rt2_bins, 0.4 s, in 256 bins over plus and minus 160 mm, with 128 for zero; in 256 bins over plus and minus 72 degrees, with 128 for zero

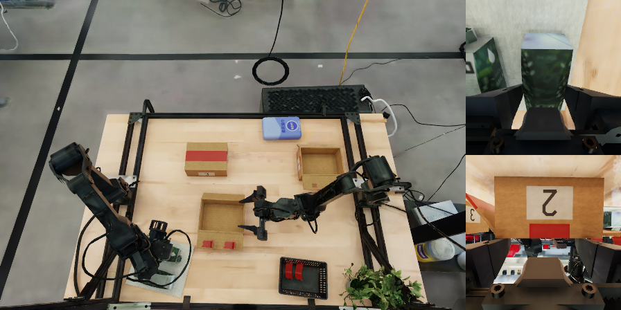R -73 8 73, 2 93 -37, -100 2 0, 79. L -200 285 41, -5 -24 -97, 98 -20 -1, 52. Camera -290 16 1059, 41 2 -91, 1 -100 -2

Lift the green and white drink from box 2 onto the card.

0 128 128 128 128 128 128 0 128 128 128 128 128 127 39
